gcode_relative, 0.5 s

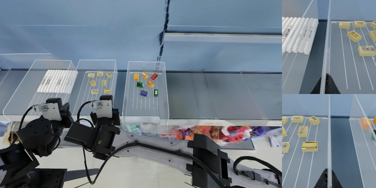R 280 138 81, 93 0 -36, 0 -100 0, 2. L 269 319 77, 93 5 -35, 4 -100 -2, 2. Camera 57 9 567, 48 0 -87, 1 -100 0

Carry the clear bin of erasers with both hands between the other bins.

T1 G91 G1 X-2.1 Y0.1 Z15.9 A0.2 B-0.2 C0.3 S16.8
T2 G91 G1 X-3.1 Y1.3 Z13.0 A0.4 B0.5 C0.3 S17.2
